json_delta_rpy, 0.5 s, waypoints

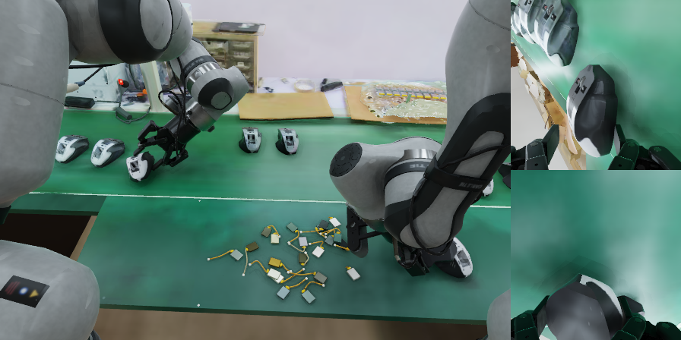R 284 -328 15, -1 -63 -78, 99 -13 9, 75. L 533 358 52, -36 76 -55, 4 -57 -82, 64. Camera -128 25 647, 73 3 -68, 4 -100 0

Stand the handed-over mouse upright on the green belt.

{"right": {"position": {"x": 1.1, "y": 0.9, "z": 31.7}, "rotation": {"roll": 0.5, "pitch": -1.7, "yaw": -1.6}, "grip": 0.39}, "left": {"position": {"x": 6.4, "y": -51.8, "z": 37.5}, "rotation": {"roll": -3.3, "pitch": -0.1, "yaw": 0.1}, "grip": 0.71}}
